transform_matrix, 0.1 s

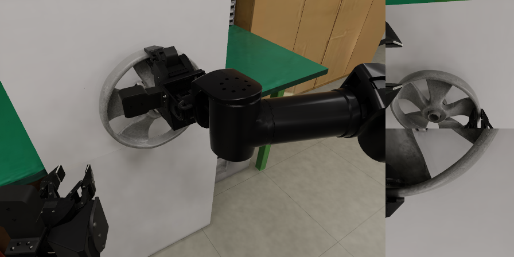R 703 -214 303, 99 -14 8, -7 4 100, 15. L 612 39 159, 82 -58 -1, -58 -82 0, 49. Camera 189 81 559, 60 -49 -63, -63 -78 0
right matrix: 0.143 -0.072 0.987 0.703 0.989 0.036 -0.141 -0.214 -0.025 0.997 0.077 0.303; gripper: 0.015
left matrix: 0.003 -0.579 0.815 0.612 -0.005 -0.815 -0.579 0.039 1.000 -0.003 -0.005 0.159; gripper: 0.049

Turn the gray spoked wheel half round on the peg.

right matrix: 0.143 -0.080 0.986 0.703 0.989 0.043 -0.140 -0.211 -0.031 0.996 0.086 0.306; gripper: 0.048
left matrix: 0.003 -0.579 0.816 0.612 -0.006 -0.816 -0.579 0.039 1.000 -0.003 -0.006 0.159; gripper: 0.050
